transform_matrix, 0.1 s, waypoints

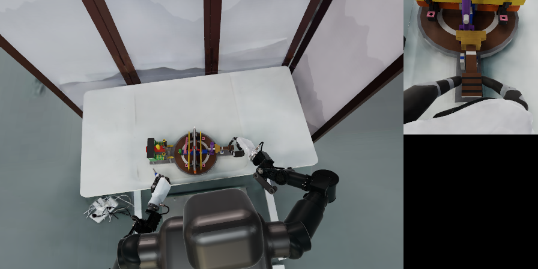R 412 -133 60, 4 73 -68, 100 -3 3, 23, tips -30 132 183, -35 171 192, -34 130 137, -57 133 135, -75 133 133. L 296 227 34, 61 35 -71, 44 -89 -6, 13, tips 46 133 179, 52 163 188, 48 129 136, 70 130 131, 89 132 128. Camera 40 19 1244, 36 -2 -93, -8 -100 -2
right matrix: 0.003 0.999 0.040 0.412 0.685 -0.032 0.727 -0.133 0.728 0.025 -0.685 0.060; gripper: 0.023; thumb: -0.030 0.132 0.183; index: -0.035 0.171 0.192; middle: -0.034 0.130 0.137; ring: -0.057 0.133 0.135; little: -0.075 0.133 0.133
left matrix: 0.651 0.445 0.615 0.296 0.277 -0.894 0.353 0.227 0.707 -0.059 -0.705 0.034; gripper: 0.013; thumb: 0.046 0.133 0.179; index: 0.052 0.163 0.188; middle: 0.048 0.129 0.136; ring: 0.070 0.130 0.131; little: 0.089 0.132 0.128

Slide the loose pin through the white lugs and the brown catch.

right matrix: 0.012 0.999 0.030 0.411 0.691 -0.030 0.722 -0.132 0.722 0.012 -0.691 0.058; gripper: 0.000; thumb: -0.030 0.131 0.183; index: -0.035 0.171 0.191
left matrix: 0.651 0.448 0.613 0.295 0.279 -0.892 0.356 0.226 0.706 -0.061 -0.706 0.034; gripper: 0.000; ring: 0.069 0.130 0.131
